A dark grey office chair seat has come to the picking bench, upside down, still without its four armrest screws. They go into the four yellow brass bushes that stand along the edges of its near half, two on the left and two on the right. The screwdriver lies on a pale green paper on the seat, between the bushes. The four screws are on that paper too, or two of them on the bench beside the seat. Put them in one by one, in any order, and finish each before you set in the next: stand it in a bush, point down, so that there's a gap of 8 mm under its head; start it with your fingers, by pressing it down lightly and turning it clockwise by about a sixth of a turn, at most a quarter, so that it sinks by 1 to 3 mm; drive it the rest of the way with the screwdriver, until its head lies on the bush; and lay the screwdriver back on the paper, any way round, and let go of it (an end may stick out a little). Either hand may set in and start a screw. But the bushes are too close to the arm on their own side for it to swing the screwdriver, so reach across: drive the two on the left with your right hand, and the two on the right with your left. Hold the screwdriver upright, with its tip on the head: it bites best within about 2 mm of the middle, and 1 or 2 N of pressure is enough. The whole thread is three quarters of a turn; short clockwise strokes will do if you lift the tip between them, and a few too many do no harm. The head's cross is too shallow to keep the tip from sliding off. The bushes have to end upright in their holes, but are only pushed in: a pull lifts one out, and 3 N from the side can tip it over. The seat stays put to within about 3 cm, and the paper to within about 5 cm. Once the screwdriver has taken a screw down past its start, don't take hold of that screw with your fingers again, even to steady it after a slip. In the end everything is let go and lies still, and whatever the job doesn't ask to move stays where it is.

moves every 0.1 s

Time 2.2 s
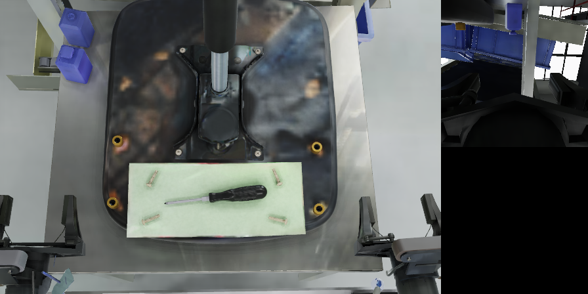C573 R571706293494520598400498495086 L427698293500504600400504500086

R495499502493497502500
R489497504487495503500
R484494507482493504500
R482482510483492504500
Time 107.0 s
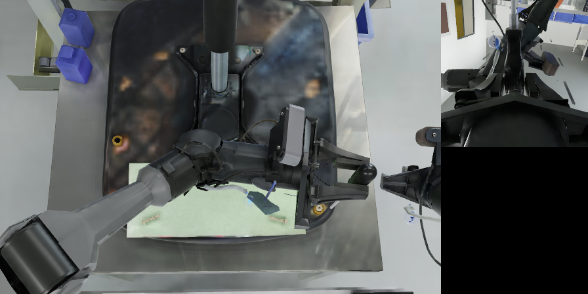C573 R579701303505587549401499511023 L550669293599493486515512598025

L499500498
L500500498
L500498498
L500499498
L500499498
L500499498
L500499498
L500499498
L500499498
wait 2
L498501499502493500490
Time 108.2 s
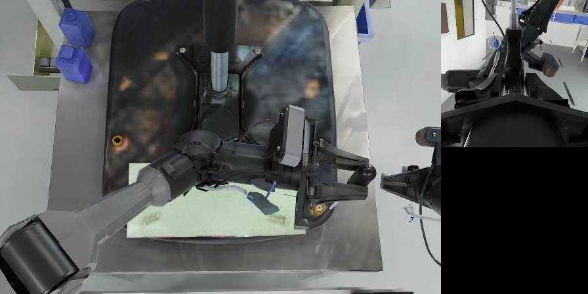C573 R579701303505587549401499511023 L550670293599494486515513598025

L496503498504485500490
L495504499506478501490
L494503502507475501490
L494502503508474500490
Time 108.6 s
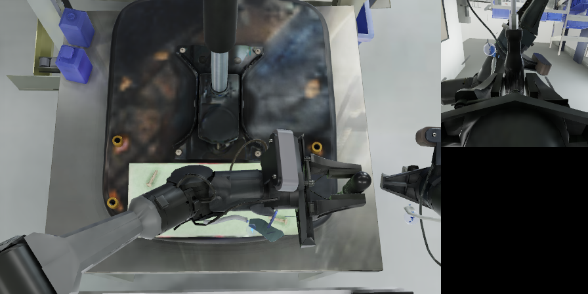C573 R579701303505587549401499511023 L548672292600495508493507600025

L493503503508474500490
L495501501506483500490
L497498500505492500490
L500494498504499499490
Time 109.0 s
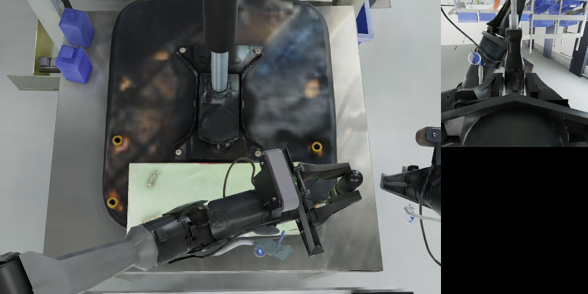C573 R579701303505587549401499511023 L546674294596497528472503596025

L501493495504502499490
L501492493504503498490
L502492493504503498490
L502492493504503498490
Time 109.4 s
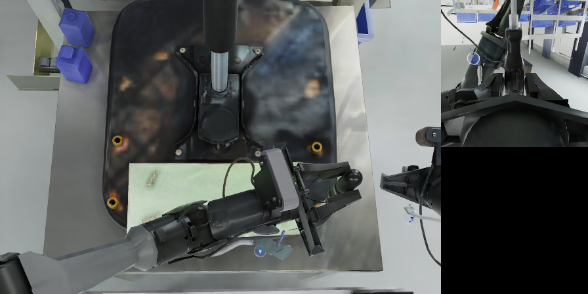C573 R579701303505587549401499511023 L546674293596497528472502596025

L501493494504503498490
L501493496503502498490
L500495498
L500496500
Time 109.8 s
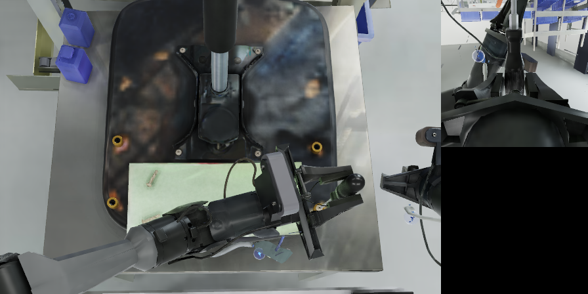C573 R579701303505587549401499511023 L547673292597495525475500597025

L500498501
hold
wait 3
L500504502
L500508502
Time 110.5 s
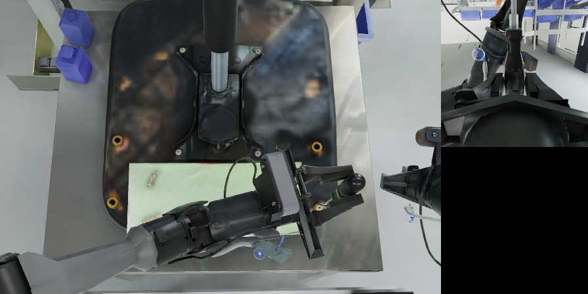C573 R579701303505587549401499511023 L547672292597494525475499597025

L500518503499499503490
L501529504498499506490
L501536504497506509490
L501538503497513510490
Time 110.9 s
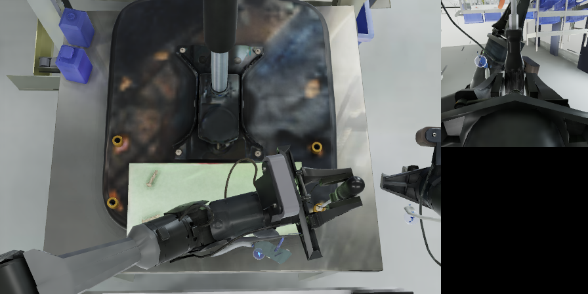C573 R579701303505587549401499511023 L547675291598496521479498598025

L500528500497520508490
L501525498498522507490
L500524499497523507490
L500524500496522507490
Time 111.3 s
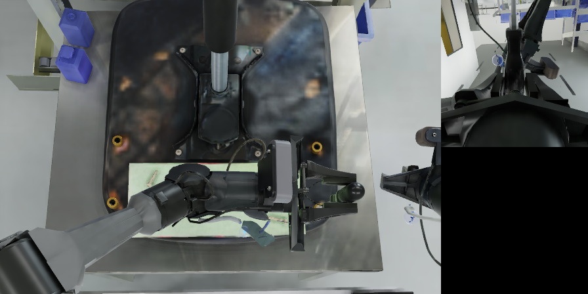C573 R579701303505587549401499511023 L547676289600496494506495600025

L499508502495514503490
L499493504494506498490
L501492509493492498490
L502493513493481498490
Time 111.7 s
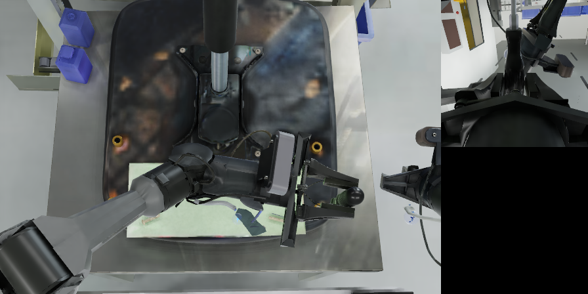C573 R579701303505587549401499511023 L546673287598494483516496599025

L503498516494473500490
L502502519494470501490
L501508520494469502490
L499511520494470503490
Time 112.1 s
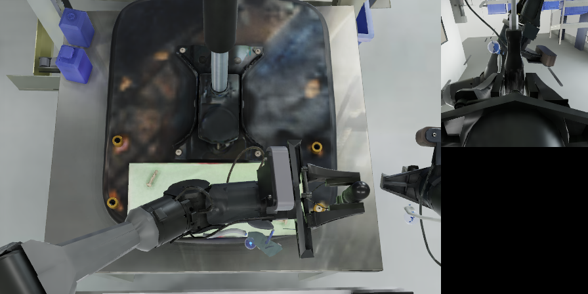C573 R579701303505587549401499511023 L547670289599491510489497599025

L498515516495478504490
L497516512496487504490
L498524508496494506490
L499531505496497508490
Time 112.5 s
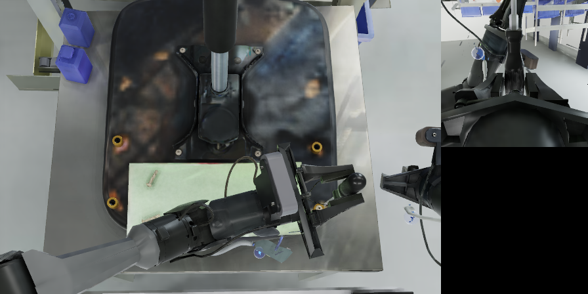C573 R579701303505587549401499511023 L547673292597492525475498597025

L500535502497506510490
L501538501497513511490
L501532499497520510490
L501525498497522507490
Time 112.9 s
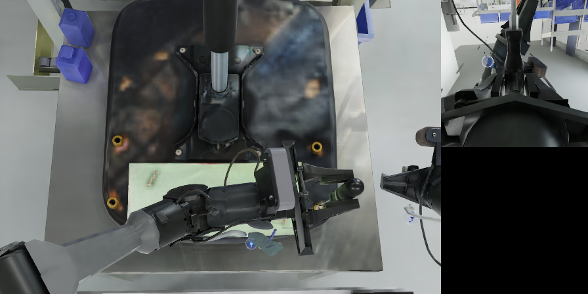C573 R579701303505587549401499511023 L547676291600496509491496600025

L500524498497523507490
L500523499496522507490
L500508501495515503490
L499492504494506499490
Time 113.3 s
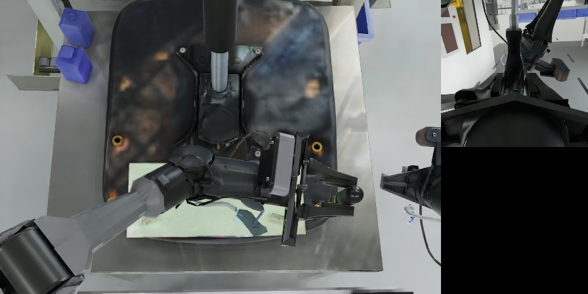C573 R579701303505587549401499511023 L546676288598497483517495598025

L500492509493492498490
L502493513493481498490
L502497516494474499490
L502502518494470501490
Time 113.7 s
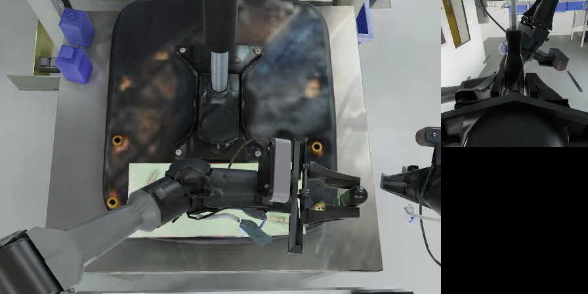C573 R579701303505587549401499511023 L547671287599491495505496600025

L501508520494469502490
L499511520494469503490
L498515516495478504490
L498517512496487504490
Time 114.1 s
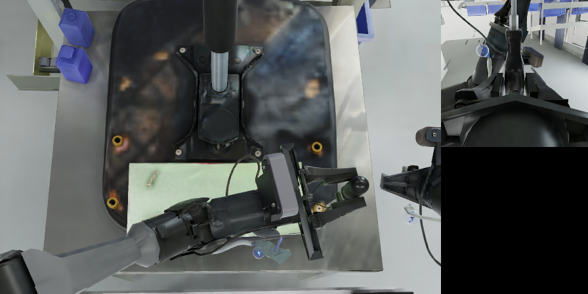C573 R579701303505587549401499511023 L547671291597491522478498597025

L498524508496494506490
L499531505496497508490
L500536502497506510490
L501538501497513512490
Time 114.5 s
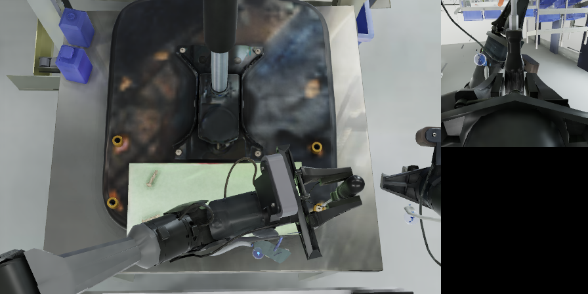C573 R579701303505587549401499511023 L547675292598495521479498598025

L501531499497520510490
L501524498497522507490
L501523498497523507490
L500523499496523506490
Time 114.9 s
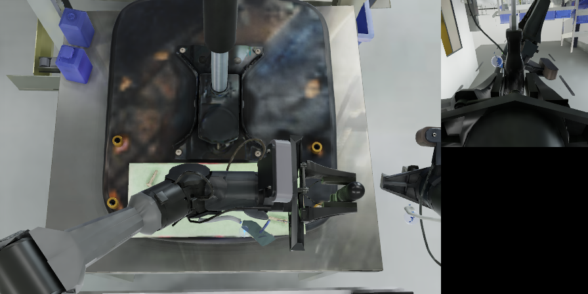C573 R579701303505587549401499511023 L547676289600497494506495600025

L499507501495515502490
L499492503494506498490
L503488510490499500490
L508486516487497501490
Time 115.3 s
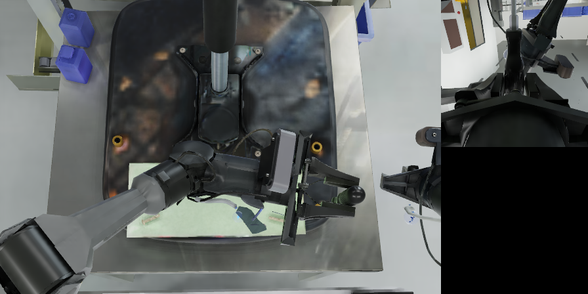C573 R579701303505587549401499511023 L547673287598494480520497598025

L510487519485496503490
L511490521484495504490
L509499521487494504490
L507506521490493504490
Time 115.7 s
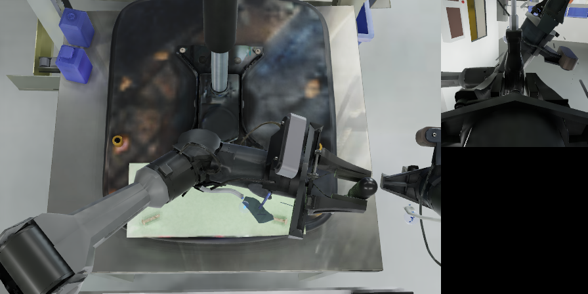C573 R579701303505587549401499511023 L549666288597492478523506597025

L505511520492492504490
L504511520493492504490
L504510520494492503490
L504510520494492503490
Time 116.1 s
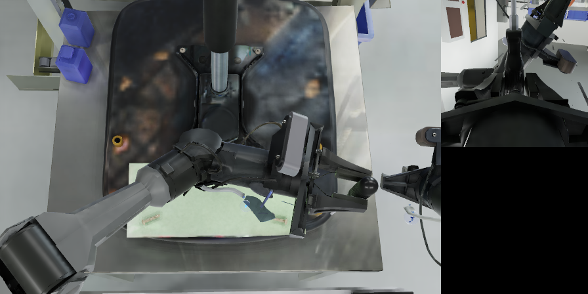C573 R579701303505587549401499511023 L549667288597493478523507597025

L504508517495493502490
L502505513496494502490
L501502507498497501490
L500501502
